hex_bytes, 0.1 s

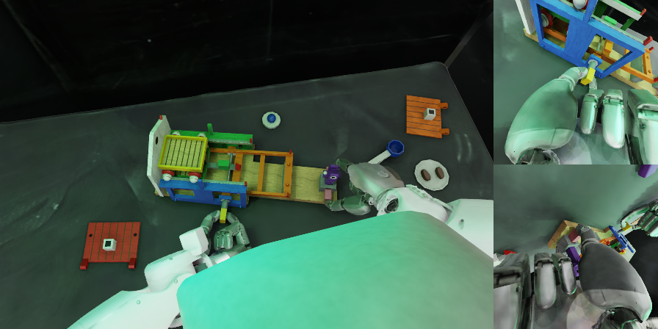R 192 772 289, -40 91 11, -25 1 -97, 55, tips -53 -64 201, -52 -133 202, -25 -78 97, -5 -81 92, 14 -86 82. L -51 769 234, -1 24 97, 92 39 -8, 11, tips -42 84 192, -43 104 192, -27 76 99, -5 78 94, 13 84 84. Camera 799, 0 91 42, 100 0 0

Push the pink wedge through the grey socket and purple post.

80A8077F980380680E8F58008008008008008008008008008008008008008008007FF8037F4800800800FFF800800800800800800800800800800800800800800800
